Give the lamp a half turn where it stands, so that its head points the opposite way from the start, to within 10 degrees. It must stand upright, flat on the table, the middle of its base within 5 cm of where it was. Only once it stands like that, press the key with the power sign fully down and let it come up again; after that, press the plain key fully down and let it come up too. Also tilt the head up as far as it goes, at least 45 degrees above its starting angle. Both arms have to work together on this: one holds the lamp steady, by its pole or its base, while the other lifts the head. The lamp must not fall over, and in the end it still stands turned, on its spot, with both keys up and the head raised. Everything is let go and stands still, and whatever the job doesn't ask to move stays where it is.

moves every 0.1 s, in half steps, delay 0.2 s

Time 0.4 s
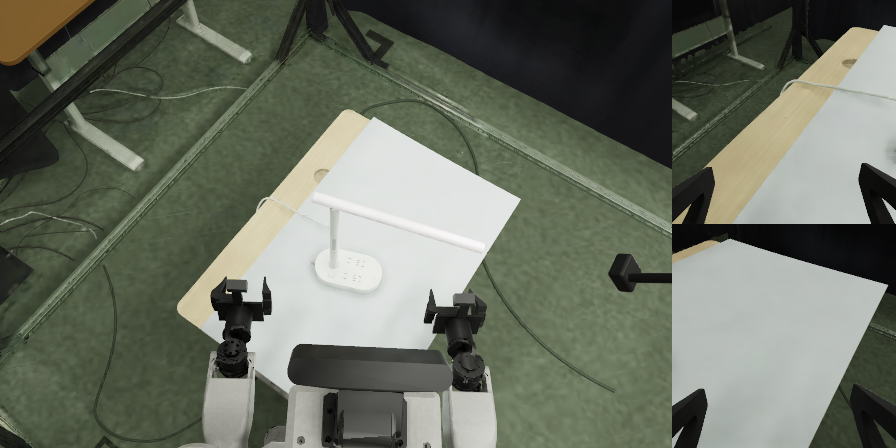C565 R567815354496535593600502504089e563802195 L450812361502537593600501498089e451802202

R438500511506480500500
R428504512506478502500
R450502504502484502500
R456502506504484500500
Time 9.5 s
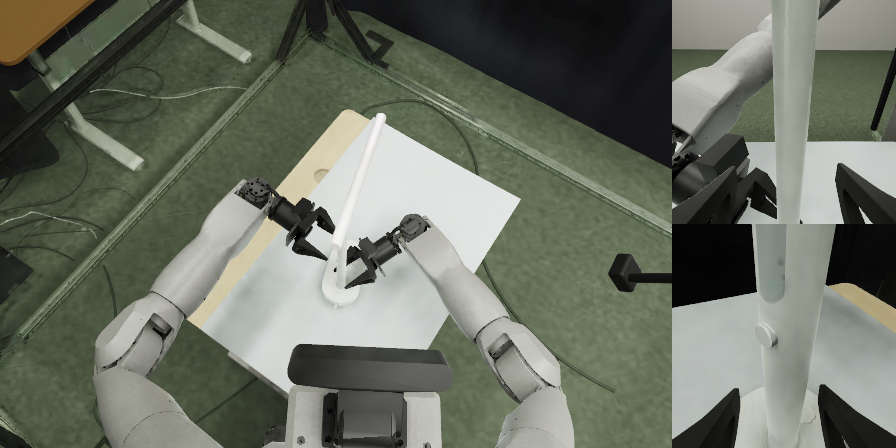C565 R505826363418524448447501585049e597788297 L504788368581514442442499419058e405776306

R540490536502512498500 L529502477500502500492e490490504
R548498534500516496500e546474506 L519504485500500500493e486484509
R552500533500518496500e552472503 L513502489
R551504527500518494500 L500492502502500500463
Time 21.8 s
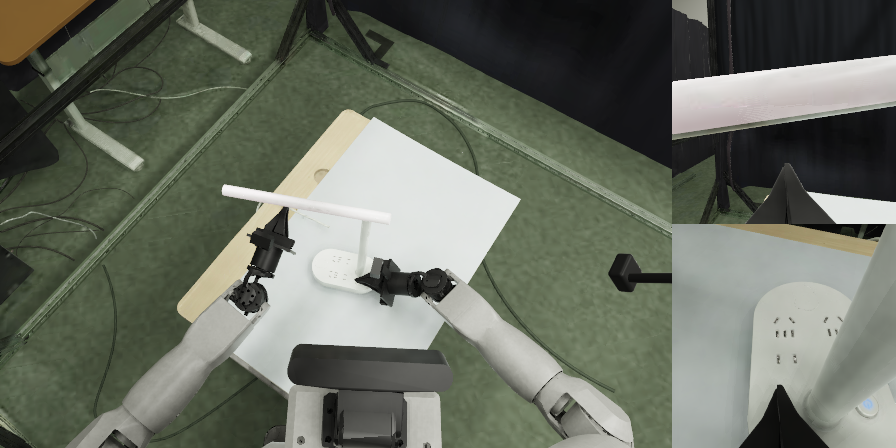C565 R516835368414546523526499597000e625787269 L477770389537470588592500461000e392790255

R504518500
R504514500
R506514500
R506514500
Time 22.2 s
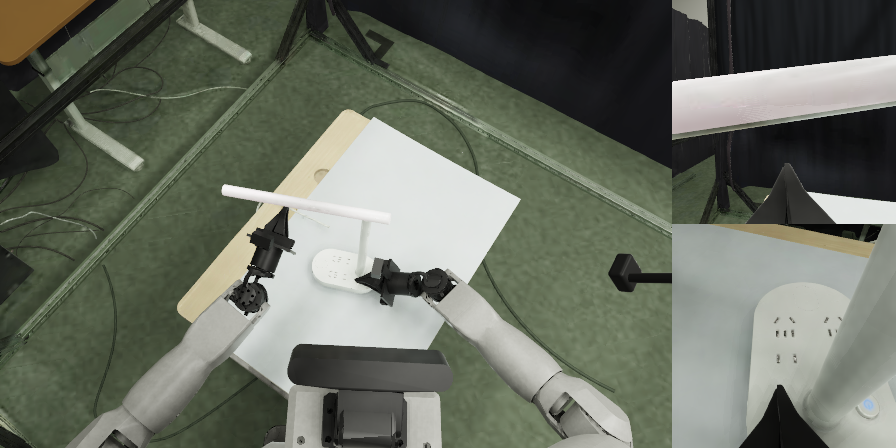C565 R516836368414545523525499597000e625787269 L477770389537470588592500461000e392790255

R504514500
R504512500
R504512500
R506514500
R506504498
R508492498
R522468497502500506514
R534446494505498520507
R554424495507498528531
R564412501507498528525
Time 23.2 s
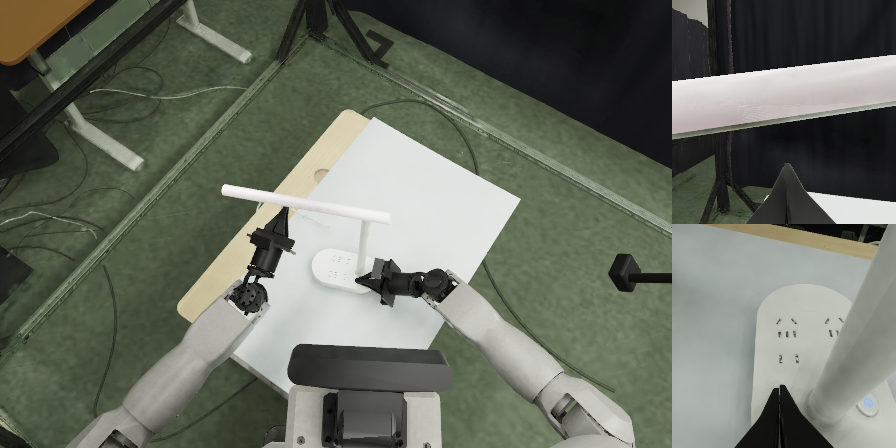C565 R517833367413543523525500597004e627786268 L477770389537470588592500461000e392790255

R552402503507496524536
R538398508507498520522
R523402511507498518522e514488493
R511406513507496516513e506496498
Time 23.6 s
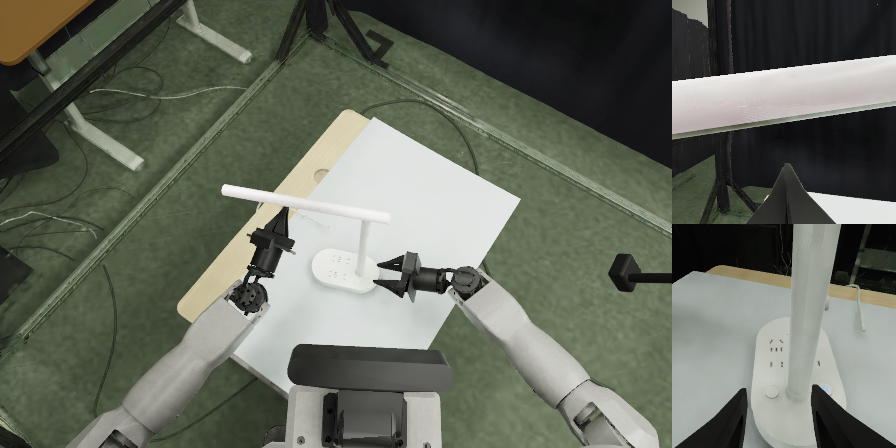C565 R529818367407527523524501597045e634781263 L477770389537470588592500461000e392790255

R503424512505498512513
R496442504502498508507
R496460500500496504506
R498468504
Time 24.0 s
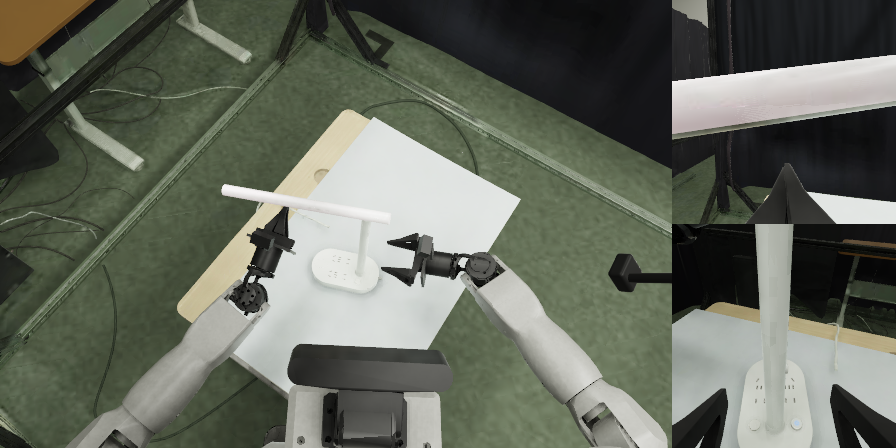C565 R531801371404517524524499597067e635779263 L477770389537470588592500461000e392790255

R500480504
R500484502
R500488500
R500490498
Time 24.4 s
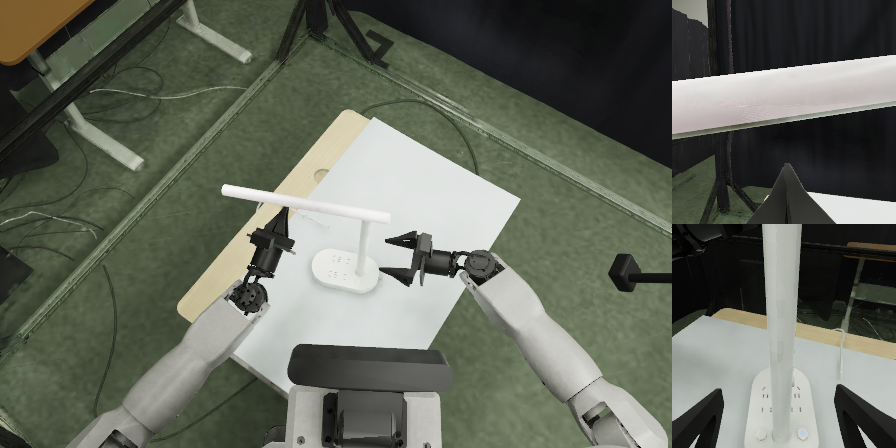C565 R530799371404517522522500597069e636779264 L477770389537470588592500461000e392790255

R500492500
R502496500
R500496500
hold
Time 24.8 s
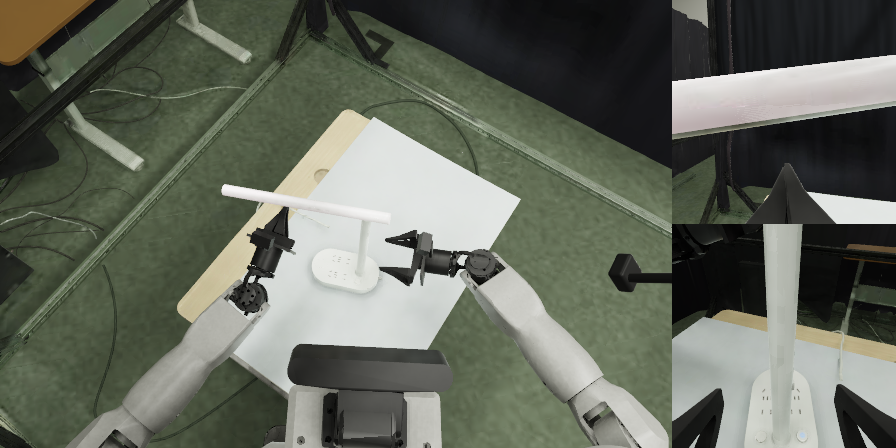C565 R530798371404517522522500597069e636779264 L477770389537470588592500461000e392790255

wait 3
R492496502
R484494505
R467492512500500502488
R449488515500500502488
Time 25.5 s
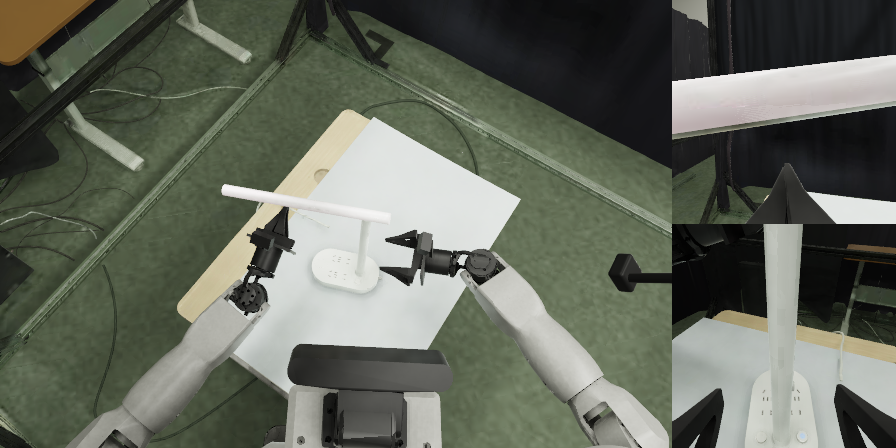C565 R530798371404517522522500597069e635780265 L477770389537470588592500461000e392790255

R445494515500500502480
R448500511500500500488
R460502510500500500487
R468502510500500500494
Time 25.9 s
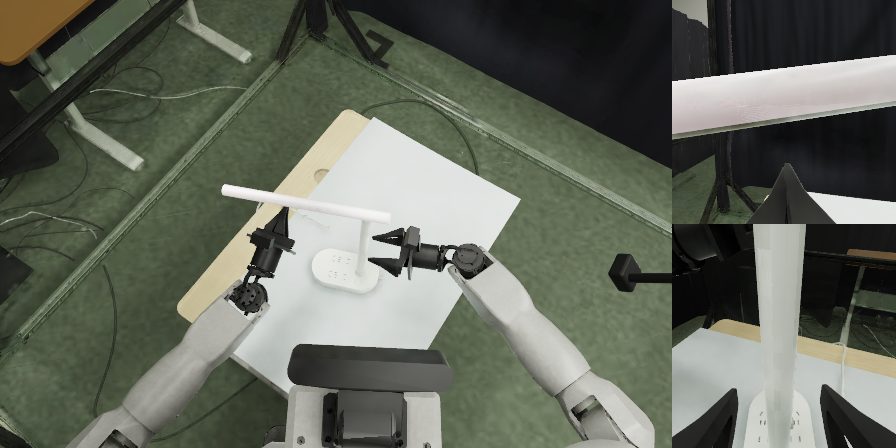C565 R522795373404515522522499598047e631782268 L477770389537470588592500461000e392790255

R480504507500500500494
R488506507
R494506502500500498463
R498506502500502498464
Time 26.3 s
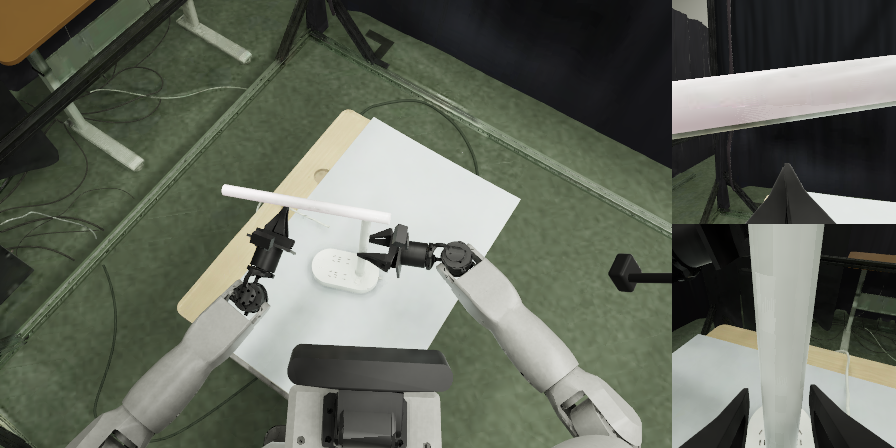C565 R516795374403515522522499598037e628784270 L477770389537470588592500461000e392790255

R498504500500500500478
R500504500500500500479
R500504502500500500479
R498504502 L498490500
L494480500
R498508500 L490462502
R498512500 L490448502
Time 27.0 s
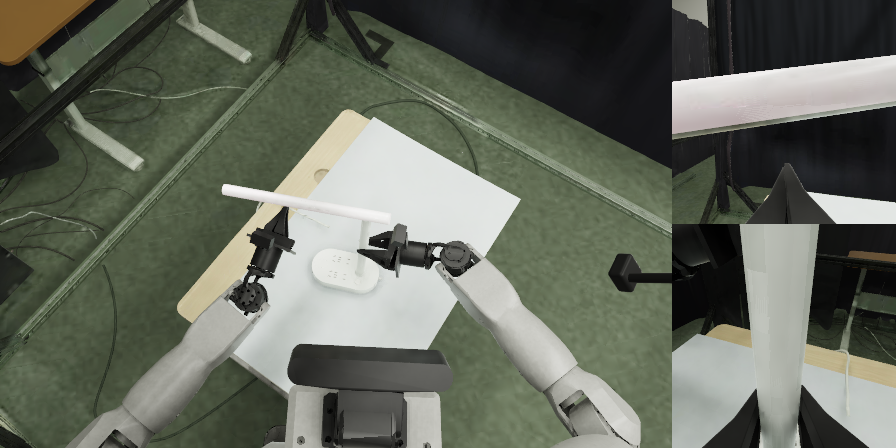C565 R516795375404515522522499598022e627784271 L477769389537470588592499461000e391789255

R500514500 L490436502
R500516500 L492432500
R500514500 L498424498
R502514500 L504408496e499498518
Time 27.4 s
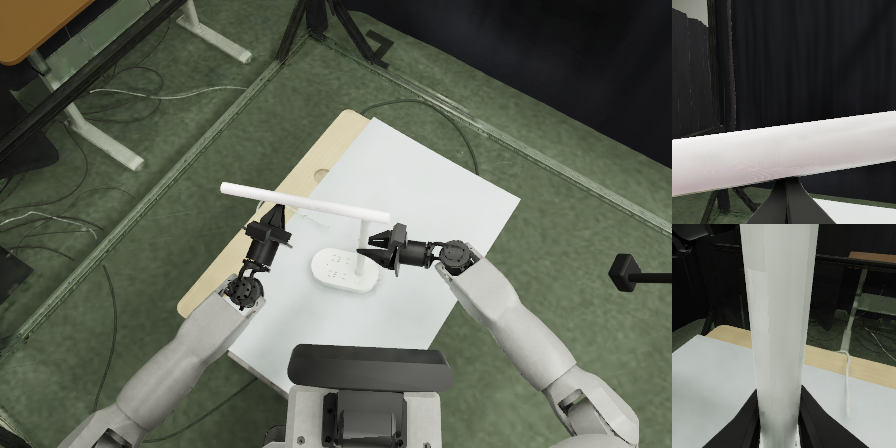C565 R516795375403514521521499598022e627784271 L476762390537472589592499461000e390788257

R502514500 L504430496e505502512
R502514500 L508432496
R502514500 L516432495
R502512500 L514438493
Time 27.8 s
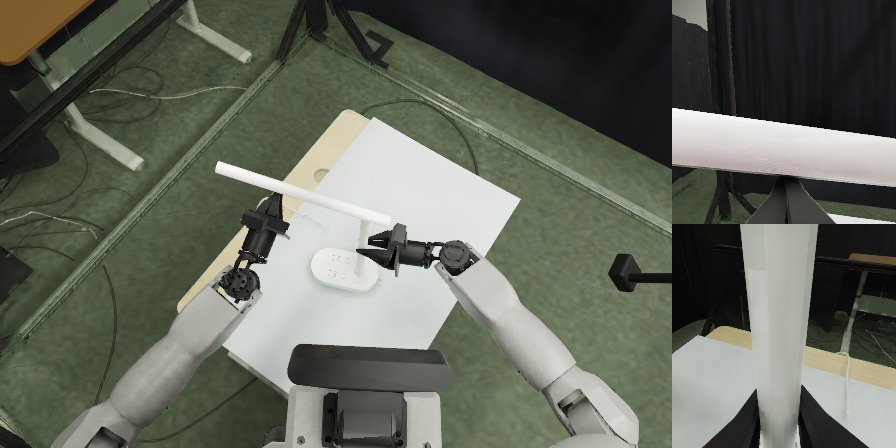C565 R516795375403514521521499598022e627784271 L476750390537472588592501461000e389786259

R502512500 L520428491508502498500
R502512500 L524434491
R502512500 L522440493
R502512500 L523442489
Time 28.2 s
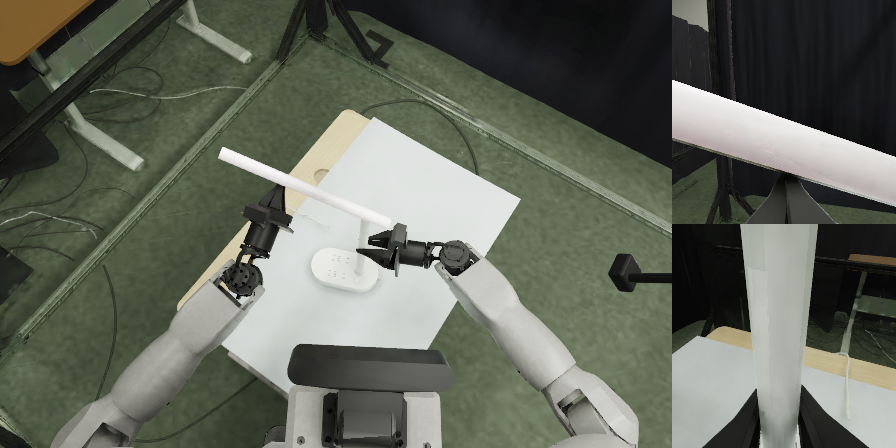C565 R516795375403514521521499598022e627784271 L478741390537472589593500462000e390787263

R502512500 L522456491
R502512500 L522458491e523512519
R502512500 L516466493e519510513
R502512500 L514474493
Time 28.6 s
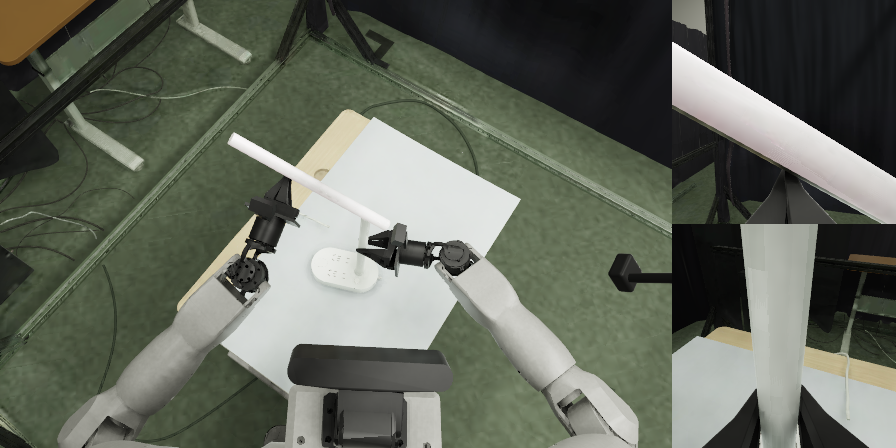C565 R516795375403513521521499598022e627784271 L482732389537472589592500462000e392788267

R502512500 L514476493
R502512500 L514476493
R502512500 L512476493
R502512498 L510478494
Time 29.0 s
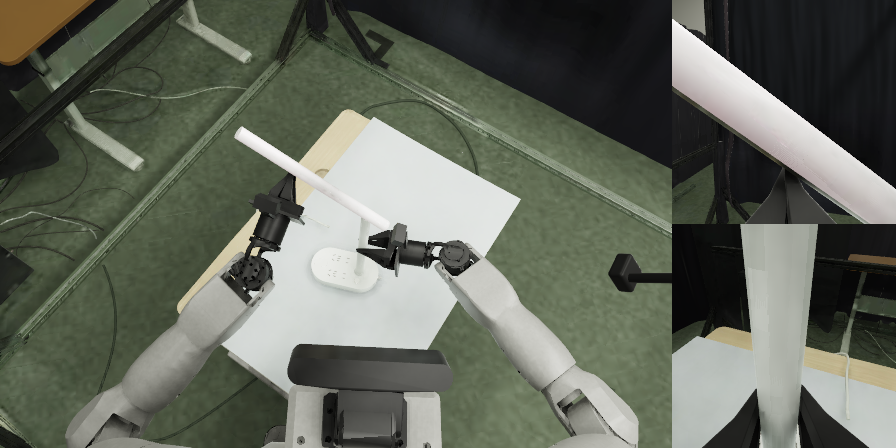C565 R516795375403513521522499598022e627784271 L484729388537471589592500462000e394789269

R502512500 L510478494
R502512500 L512476491
R502512498 L510480494
R502512498 L506486494
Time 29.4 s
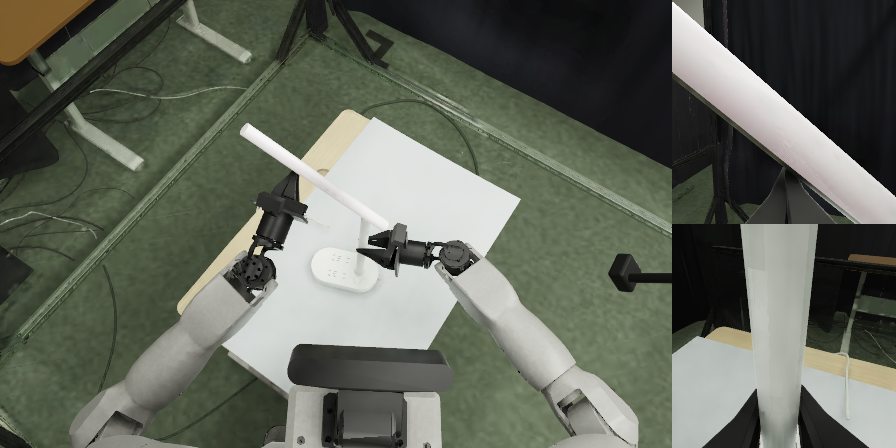C565 R516795375403513521522499598022e627784271 L486727388537471589592500462000e396789271

R502512500 L504490496
R502512500 L502490496
R502512498 L502490494
R502512498 L504490494
R500510498 L504490496
R500510500 L502492496
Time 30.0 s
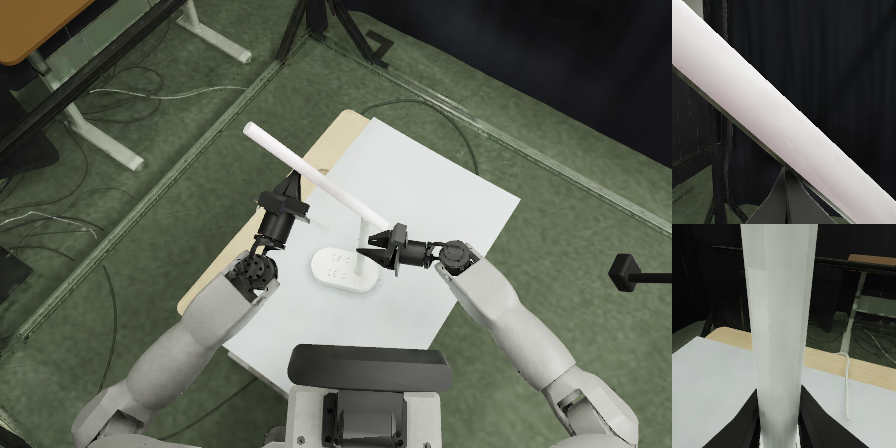C565 R516795375403513522522499598022e627784271 L486726388537471589592500462000e396789272

R502512500 L502494496
R502512498 L502494498
R502506498 L496500500
R500502498 L490506500
L476524503
L462538506
R500504500498500498540 L452554498496498502518
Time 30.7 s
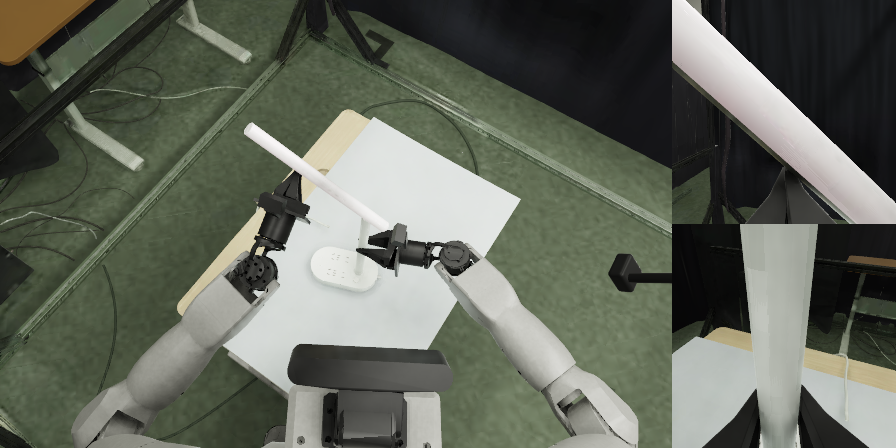C565 R516795375403513522522498598022e627785271 L486725387537469588592499461000e396789271

R502504498498500498540 L449566489492496502518
R514498495498500500540 L456570470492498504540
R526484497500500502523 L464564458492498504538
R550482492502500502522 L469550449494498502540e468482423
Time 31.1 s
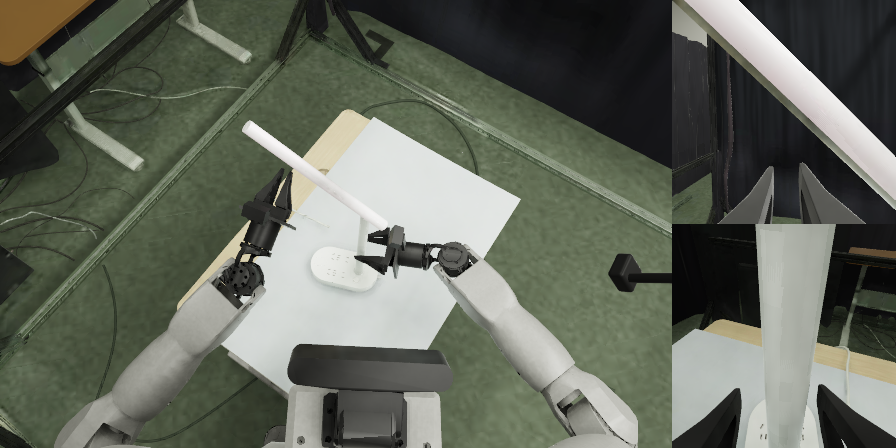C565 R516798374404516522522500598061e628784270 L478731384537467587592500461027e389786261

R568476489502500502516 L472546451494498502532e474484427
R554478489502500502509 L480540469492498502519
R546486490500500500508 L487538477492500502520
R540482490500500504507 L483530483494498502515
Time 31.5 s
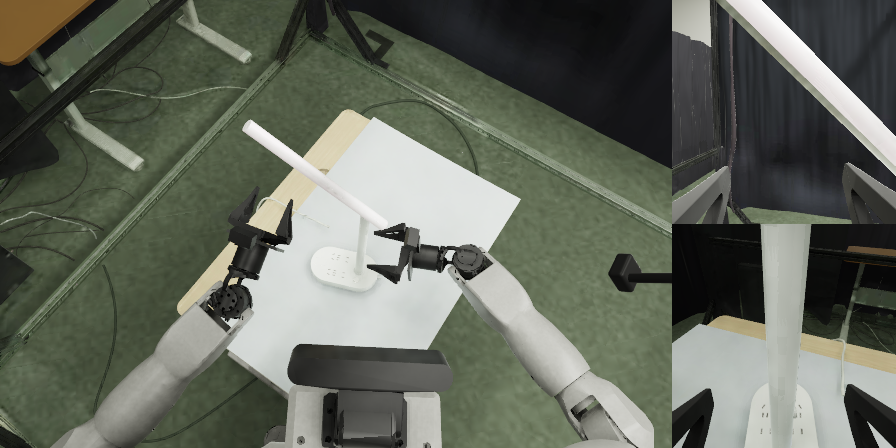C565 R527797373404518523523499597082e633781267 L474736374537468587592499460075e384783250

R537480486500498504505 L483526483496498502509
R532488490 L489530489494498502500
R526484497 L490528493494498502500
R520480497 L488522495494498502500
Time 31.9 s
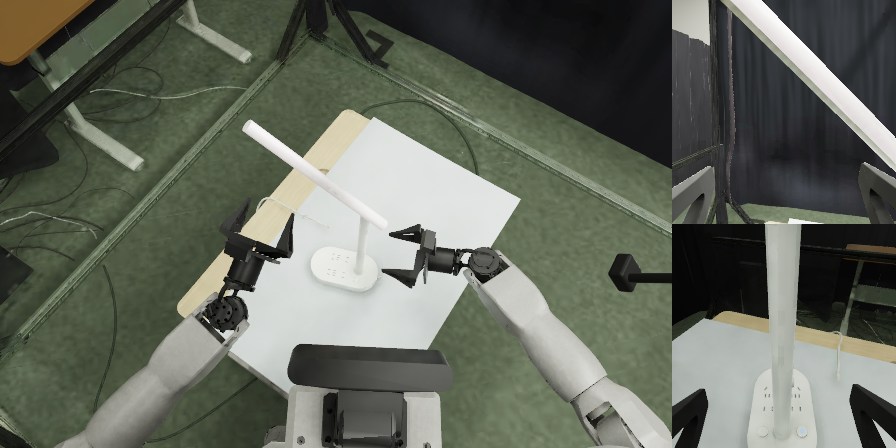C565 R533797371404517522522500597088e637778264 L472737370538467587592500460089e381781245

R516480495e505498488 L488520495494498502500
R514484495e503498488 L490522497494498502500
R514490493 L492524496
R506490496 L492522500
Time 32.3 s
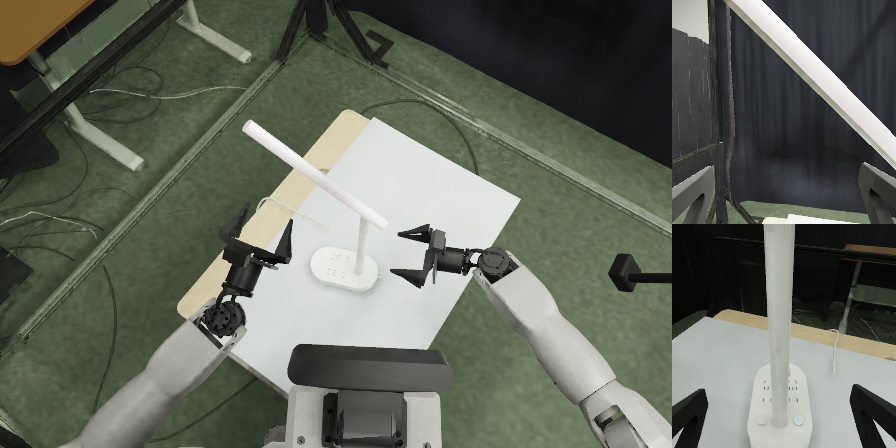C565 R538794371404517523523500597089e639776262 L471738368538468587591500460089e380780242

R508488498 L490520500
R510484498 L490520499
R508484498 L490520499
R504486498 L492520502496496502500
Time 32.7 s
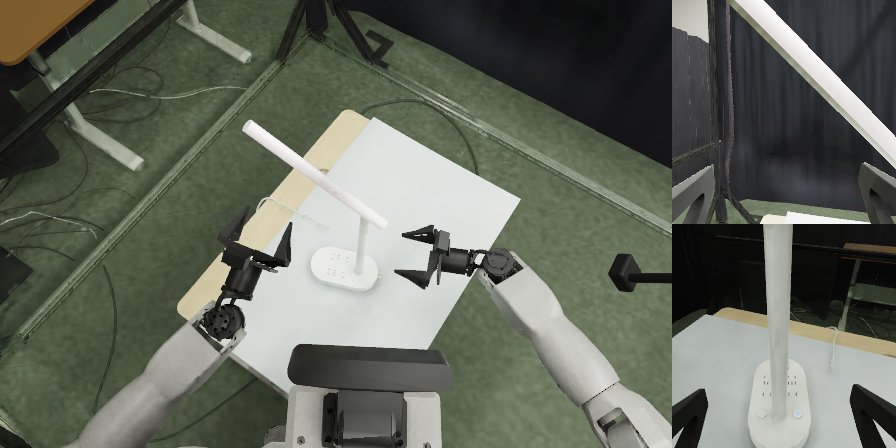C565 R539795370404517522523500597089e640775261 L471739367538468587591500460089e379779241

R500484500 L492518506
R498484500 L494518506
R498490500 L492518506494498500500
R500496500 L492518506494498500500
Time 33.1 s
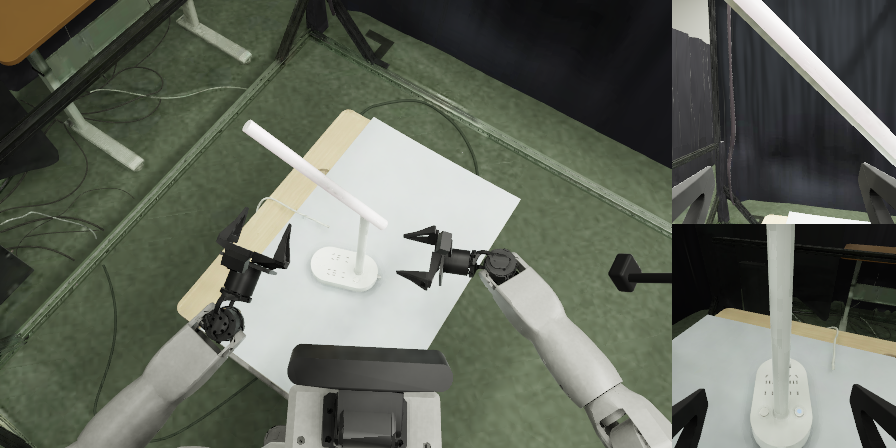C565 R540794369404516522522500597089e641775260 L471739366538468587592501460089e379779240

R500496500 L496514504
L498510502
L498506502
L498504502
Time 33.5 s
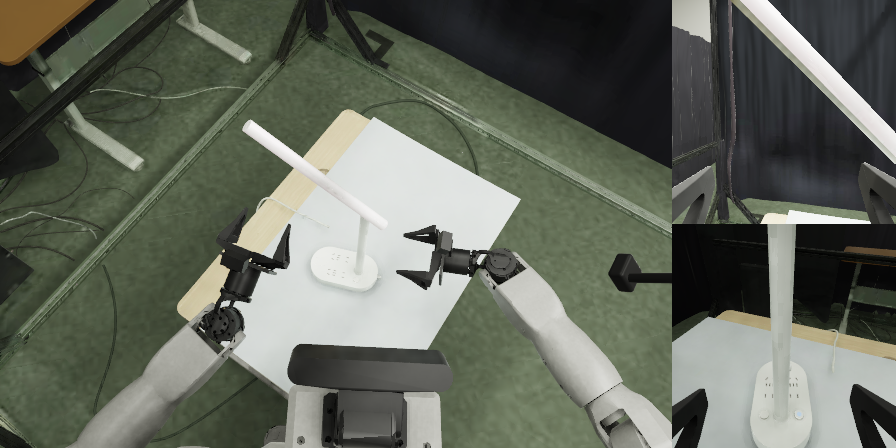C565 R540794369404516522522500597089e641775260 L470739366537468587592500460089e379779240

hold
hold
hold
hold
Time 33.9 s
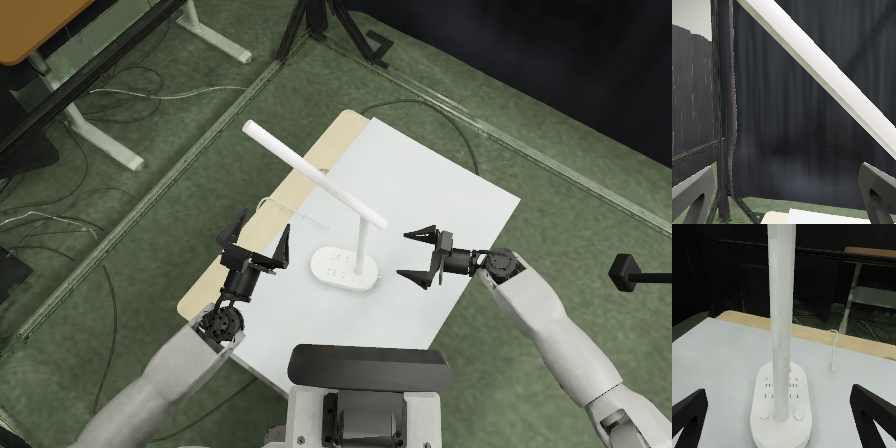C565 R540794369404516522522500597089e641775260 L470740367537469587592500461089e379779240

hold
hold
hold
hold
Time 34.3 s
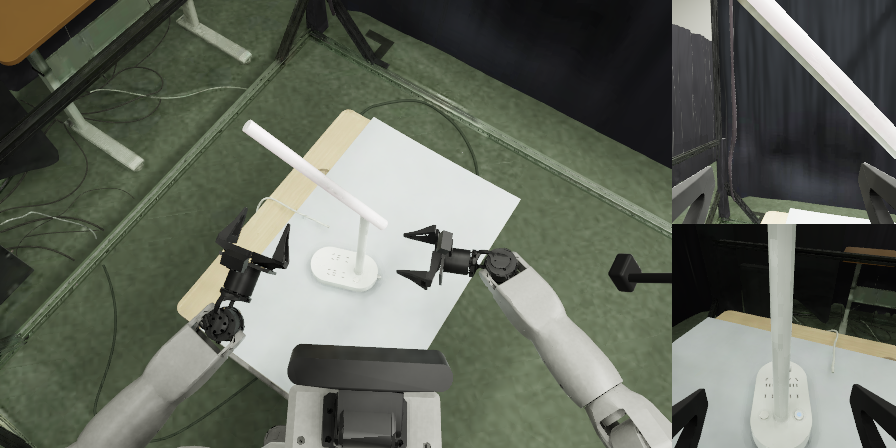C565 R540793369404516522522500597089e641775260 L470740367537469587592500461089e379779240

hold
hold
hold
hold
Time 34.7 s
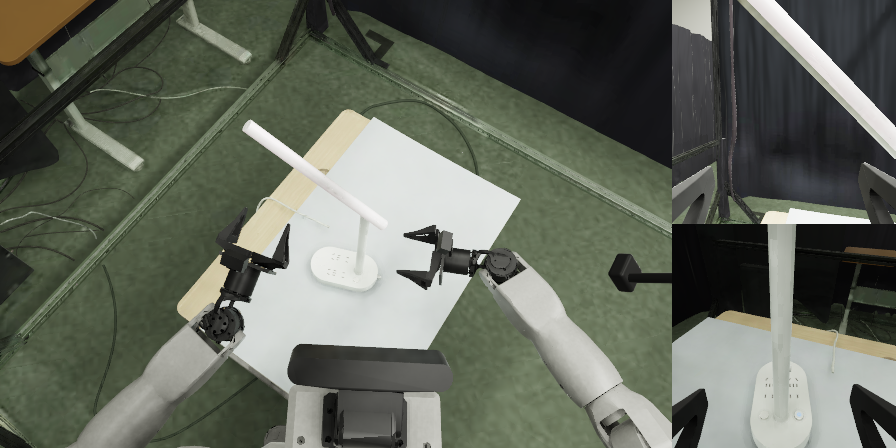C565 R540793369404516522522500597089e641775260 L470740367537469587592500461089e379779240

hold
hold
hold
hold
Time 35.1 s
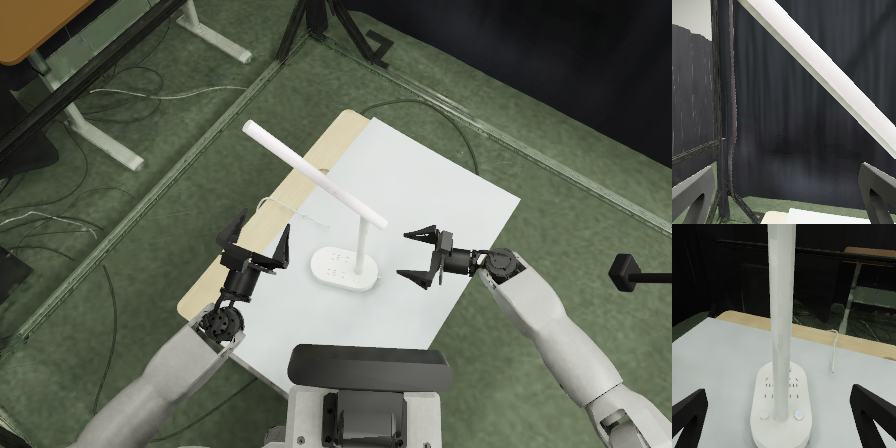C565 R540793369404516522522500597089e641775260 L470740367537469587592500461089e379779240

done
